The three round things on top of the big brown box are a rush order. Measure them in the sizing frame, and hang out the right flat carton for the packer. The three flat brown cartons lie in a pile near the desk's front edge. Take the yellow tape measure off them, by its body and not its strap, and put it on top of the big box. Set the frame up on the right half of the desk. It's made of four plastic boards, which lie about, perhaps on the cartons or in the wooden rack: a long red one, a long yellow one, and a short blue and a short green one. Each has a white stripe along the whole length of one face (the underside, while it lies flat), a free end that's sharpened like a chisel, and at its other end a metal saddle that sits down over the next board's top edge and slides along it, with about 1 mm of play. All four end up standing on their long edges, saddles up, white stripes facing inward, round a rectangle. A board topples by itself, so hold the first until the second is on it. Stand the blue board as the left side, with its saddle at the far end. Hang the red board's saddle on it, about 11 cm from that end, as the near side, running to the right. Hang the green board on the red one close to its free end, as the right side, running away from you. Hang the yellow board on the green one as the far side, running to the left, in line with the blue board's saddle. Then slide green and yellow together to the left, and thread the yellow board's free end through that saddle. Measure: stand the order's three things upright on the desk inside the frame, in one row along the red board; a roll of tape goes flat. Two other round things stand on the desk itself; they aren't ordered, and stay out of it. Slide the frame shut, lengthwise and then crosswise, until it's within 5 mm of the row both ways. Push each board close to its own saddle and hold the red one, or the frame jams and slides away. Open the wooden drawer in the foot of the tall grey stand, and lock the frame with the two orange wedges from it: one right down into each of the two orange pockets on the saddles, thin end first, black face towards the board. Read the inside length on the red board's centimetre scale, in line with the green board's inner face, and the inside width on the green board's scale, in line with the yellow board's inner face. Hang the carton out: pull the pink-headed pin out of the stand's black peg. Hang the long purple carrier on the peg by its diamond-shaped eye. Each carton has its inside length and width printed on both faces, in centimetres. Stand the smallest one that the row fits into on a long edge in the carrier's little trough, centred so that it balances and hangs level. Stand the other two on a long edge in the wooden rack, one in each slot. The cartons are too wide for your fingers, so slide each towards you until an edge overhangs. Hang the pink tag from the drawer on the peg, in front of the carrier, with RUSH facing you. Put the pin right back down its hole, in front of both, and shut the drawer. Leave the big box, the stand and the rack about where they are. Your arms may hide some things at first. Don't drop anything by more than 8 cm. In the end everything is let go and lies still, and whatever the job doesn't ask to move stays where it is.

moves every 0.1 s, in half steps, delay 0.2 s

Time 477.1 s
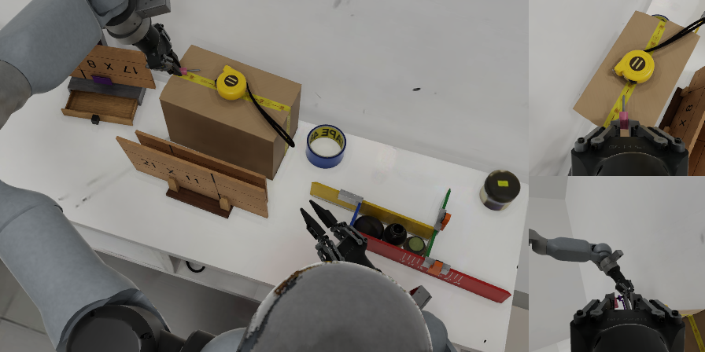C564 R524754362437468570565527571023e610760230 L462770442531594516511513401013e406675349

L507500491530524507500
L503500491530522509500
L501502492529522514500
L498502490527522514500
L495500493527522514500
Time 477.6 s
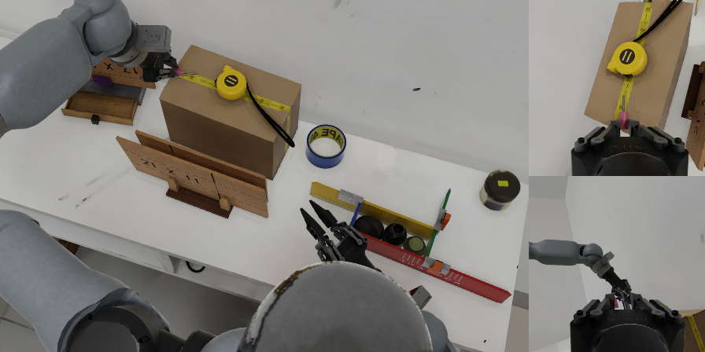C564 R524754362437468570565527571023e610760230 L461770442528589536490540409013e396678339

L489500494527520516500
L487500492525520518500
L485498492523520518500
L477496496524520520500
L473494496524520520500
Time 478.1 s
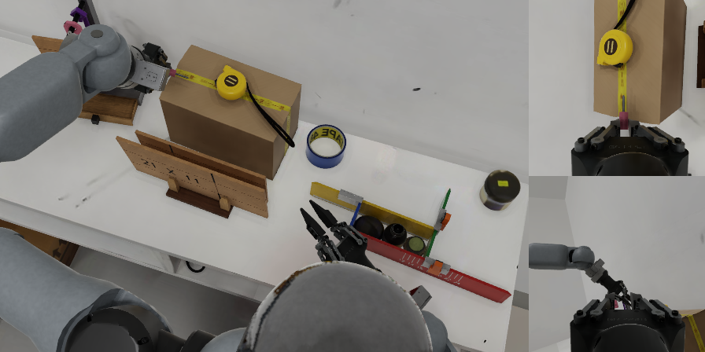C564 R524754362437468570565527571023e610760230 L456769442522582553467558425013e390681330

L469492495522520523500
L465490496522520523500
L461484498522520523500
L455482497520518523500
L451476500520518525500
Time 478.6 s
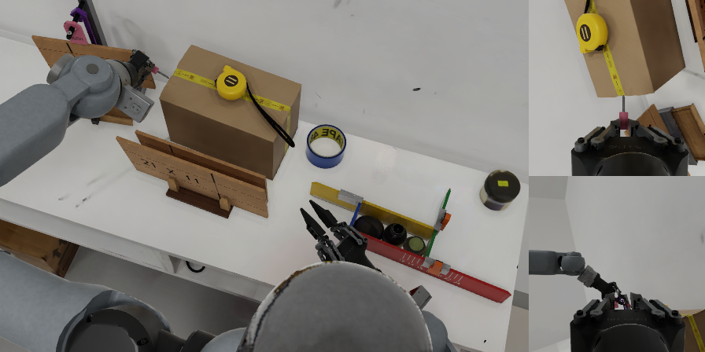C564 R524754362437468570565527571023e610760230 L447766442517572567442562447013e385685320

L448472502520518525500
L444468503518518525500
L440466504518518525500
L464480502510510514500
L460480503510508514500
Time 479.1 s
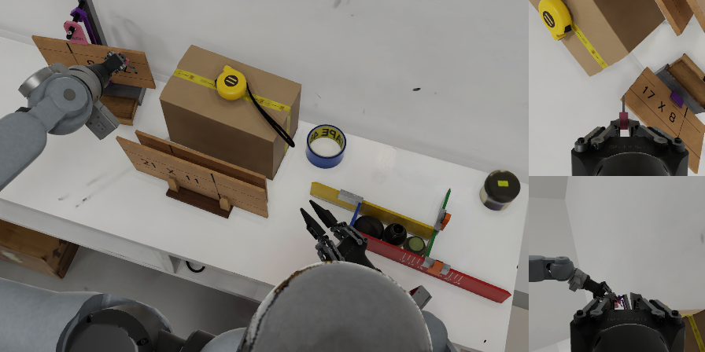C564 R524754362437468570565527571023e610760230 L433759443513562578421554470013e381690307

L446466507516516524500
L428460506517518528500
L428460506517516528500
L435458509518516525500
L437462508516518526500
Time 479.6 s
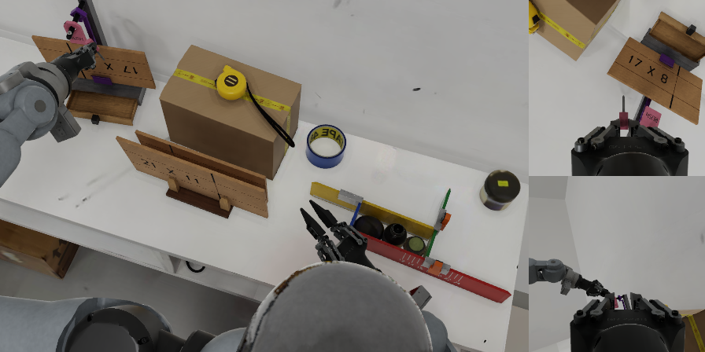C564 R524754362437468570565527571023e610760230 L420750445513553584409539489013e379694297

L442466507517516528500
L449472508519516527500
L469484507520516525500
L477494508521514527500
L494508513511508518500
